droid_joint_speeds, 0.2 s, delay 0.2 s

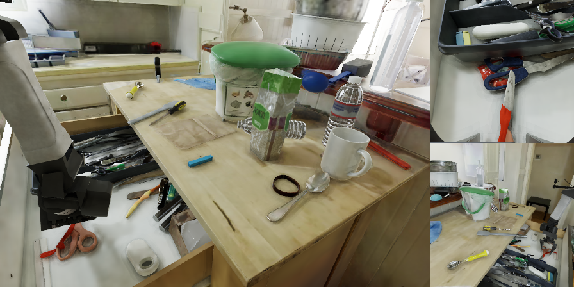R joints -35 140 61 -26 -44 -107, 284 -92 -172, 25 67 -70, 92 -39 -4, 60. Camera 179 -634 319, 67 57 -48, 68 -73 6

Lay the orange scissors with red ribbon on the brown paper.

[-0.01, 0.01, -0.08, 0.11, 0.01, -0.01, 0.19]
